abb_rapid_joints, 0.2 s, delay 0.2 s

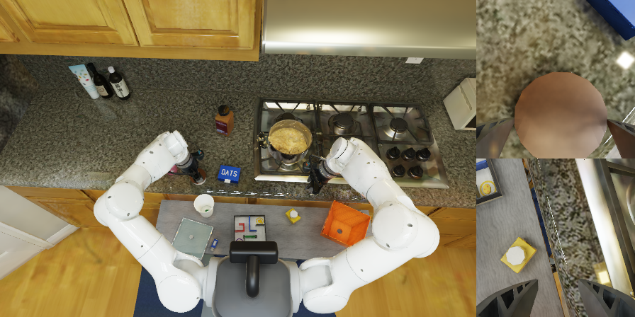R joints 72 -59 -88 -101 82 15 57, 401 -240 134, 8 25 -97, 96 -29 0, 31. L joints -43 -51 63 -85 -79 40 -45, 489 244 33, 12 -17 -98, -82 -57 0, 75. Camera -99 27 1172, 51 2 -86, 2 -100 -1
T_ROB_R: MoveAbsJ [72.0,-59.2,-87.6,-101.1,81.5,15.0,56.8], vmax, fine, tool0;
T_ROB_R: g_MoveTo 30.6;
T_ROB_L: MoveAbsJ [-43.4,-51.0,63.4,-85.2,-79.3,39.9,-44.6], vmax, fine, tool0;
T_ROB_L: g_MoveTo 75.2;

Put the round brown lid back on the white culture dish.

T_ROB_R: g_MoveTo 30.4;
T_ROB_L: MoveAbsJ [-43.5,-52.3,65.2,-85.2,-81.4,38.2,-43.7], vmax, fine, tool0;
T_ROB_L: g_MoveTo 34.0;
